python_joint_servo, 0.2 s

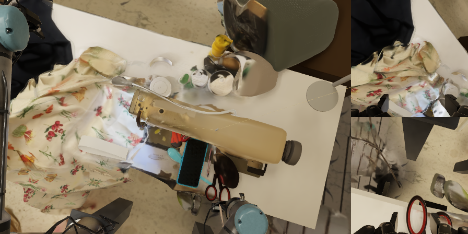R joints 69 -117 153 -127 -90 -35, 257 -195 58, 0 0 -100, -24 97 0, 52. L joints 107 -78 75 -82 -103 151, 515 472 348, -1 -24 -97, 73 -67 15, 88. Camera 337 17 1088, 15 4 -99, 29 -96 0
right.servo_j([1.197, -2.039, 2.678, -2.214, -1.572, -0.618])
right.gripper.move(0.052)
left.servo_j([1.870, -1.354, 1.301, -1.433, -1.792, 2.634])
left.gripper.move(0.088)

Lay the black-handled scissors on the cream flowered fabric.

right.servo_j([1.203, -1.999, 2.711, -2.287, -1.573, -0.612])
right.gripper.move(0.053)
left.servo_j([1.941, -1.130, 1.103, -1.353, -1.826, 3.292])
